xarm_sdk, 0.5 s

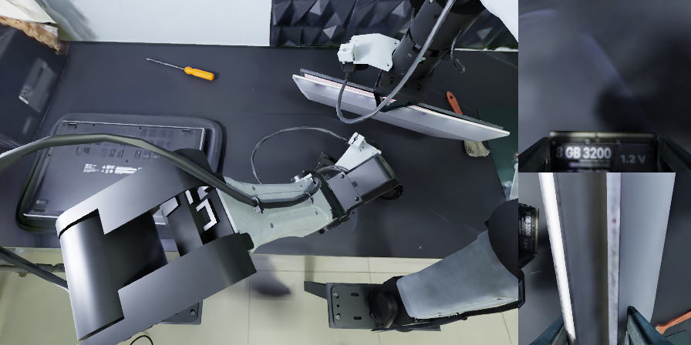R 350 -206 198, 9 -8 -99, 93 -36 11, 33. L 274 -167 39, 61 -35 -71, -53 -85 -4, 68. Camera 57 15 558, 37 0 -93, 2 -100 0
right.set_servo_cartesian([350.1, -206.2, 197.9, 173.5, 2.2, 68.7])
right.set_gripper_position(288)
left.set_servo_cartesian([274.0, -167.2, 38.7, -176.8, -44.9, -34.2])
left.set_gripper_position(590)

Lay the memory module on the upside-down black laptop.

right.set_gripper_position(215)
left.set_servo_cartesian([274.4, -159.2, 57.9, -178.9, -47.0, -33.2])
left.set_gripper_position(502)
